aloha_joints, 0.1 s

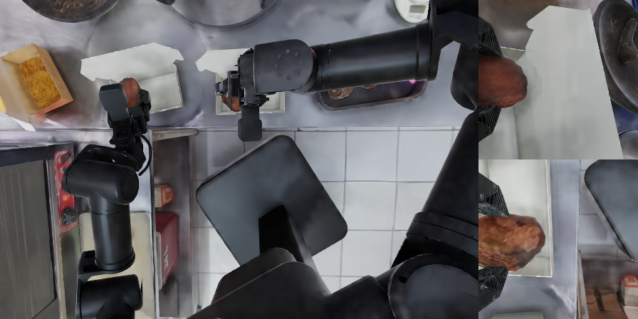R joints 121 -120 -86 -113 31 3 53, 359 -174 72, 12 18 -98, 51 83 21, 56. L joints -20 16 -35 -100 31 64 29, 523 77 69, 67 -7 -74, -36 -90 -24, 52. Camera 255 -169 875, -7 11 -99, -55 -84 -5
[-0.348, 0.284, -0.619, -1.750, 0.536, 1.114, 0.503, 0.55, 2.114, -2.101, -1.500, -1.976, 0.549, 0.047, 0.928, 0.59]

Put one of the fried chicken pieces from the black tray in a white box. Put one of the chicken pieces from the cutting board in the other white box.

[-0.347, 0.285, -0.633, -1.719, 0.523, 1.081, 0.493, 0.48, 2.126, -2.120, -1.488, -1.947, 0.560, 0.046, 0.911, 0.52]
